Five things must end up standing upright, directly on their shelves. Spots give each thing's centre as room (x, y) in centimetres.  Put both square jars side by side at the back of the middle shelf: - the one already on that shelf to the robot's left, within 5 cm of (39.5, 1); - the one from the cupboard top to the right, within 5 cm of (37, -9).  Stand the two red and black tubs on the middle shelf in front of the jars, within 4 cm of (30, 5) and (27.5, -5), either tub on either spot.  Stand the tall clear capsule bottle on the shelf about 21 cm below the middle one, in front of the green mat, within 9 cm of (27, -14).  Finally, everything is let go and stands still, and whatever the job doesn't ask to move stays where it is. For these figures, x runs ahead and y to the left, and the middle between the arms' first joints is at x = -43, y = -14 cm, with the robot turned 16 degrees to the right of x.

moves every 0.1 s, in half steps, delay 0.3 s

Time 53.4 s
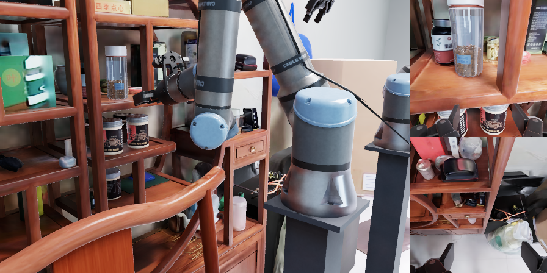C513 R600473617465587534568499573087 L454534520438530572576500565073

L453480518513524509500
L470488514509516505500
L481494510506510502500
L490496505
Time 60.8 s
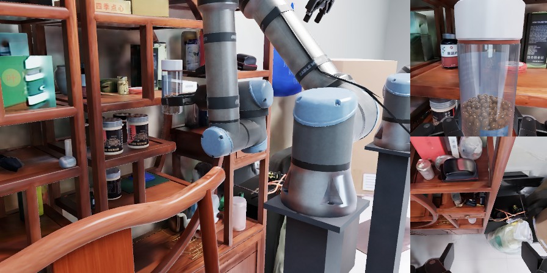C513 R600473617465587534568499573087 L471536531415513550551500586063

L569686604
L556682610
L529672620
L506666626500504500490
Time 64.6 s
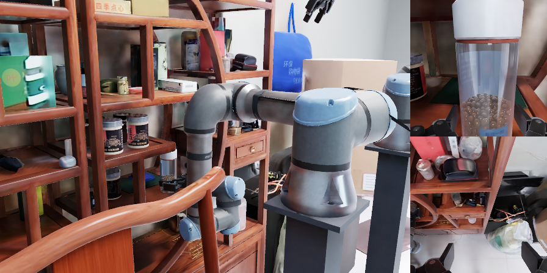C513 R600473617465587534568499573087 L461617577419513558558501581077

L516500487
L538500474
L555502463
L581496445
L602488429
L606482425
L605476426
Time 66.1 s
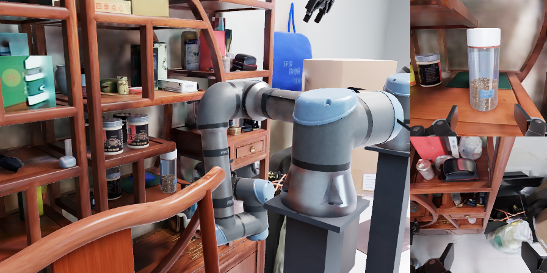C513 R600473617465587534568499573087 L482614561419513558558501581077

L502496501
L502496501
L502496501
L502496501
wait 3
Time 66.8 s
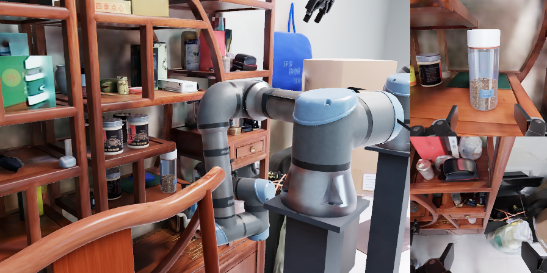C513 R600473617465587534568499573087 L483614561419513558558501581077

hold
hold
hold
hold
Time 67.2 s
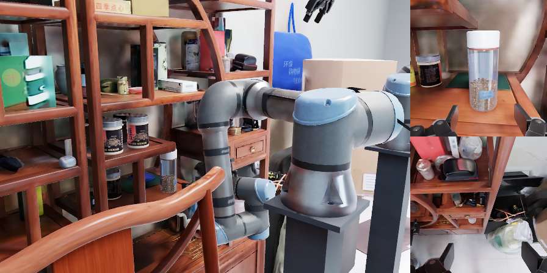C513 R600473617465587534568499573087 L483613561419512558558501581077

hold
hold
hold
hold
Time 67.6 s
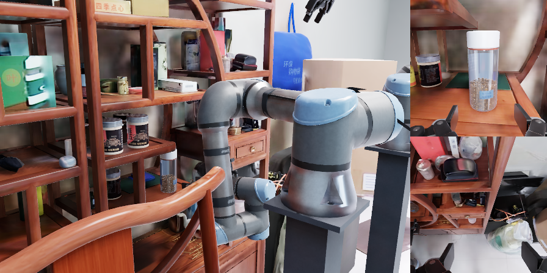C513 R600473617465587534568499573087 L483613561419512558558501581077

hold
hold
hold
hold
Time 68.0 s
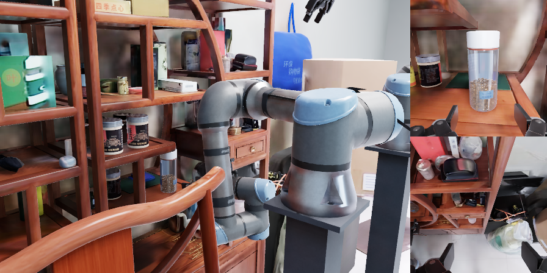C513 R600473617465587534568499573087 L483613561419512558558500581077

done
